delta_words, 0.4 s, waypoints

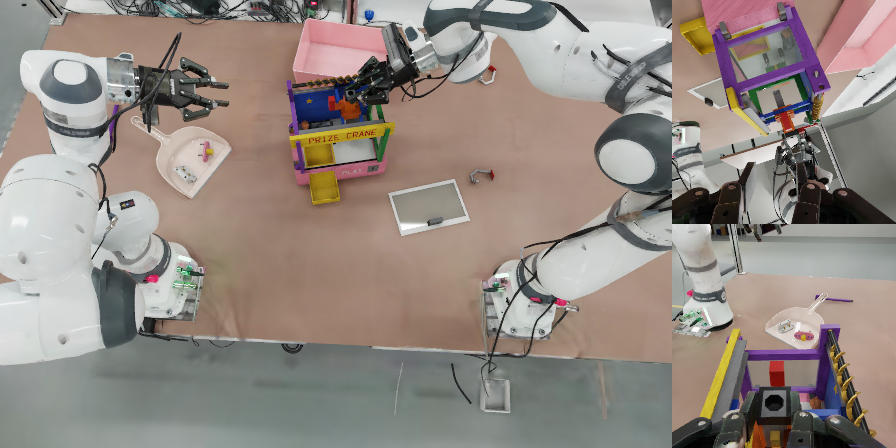R 47 777 624, -84 52 -14, -17 -1 99, 28. L -258 689 552, 88 43 21, -8 -30 95, 33. Camera 1090, 1 95 32, 100 -1 0

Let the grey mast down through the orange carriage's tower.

R left 6 up 1 away 35 tipaway 0 close 28 L right 0 cw 1 open 1
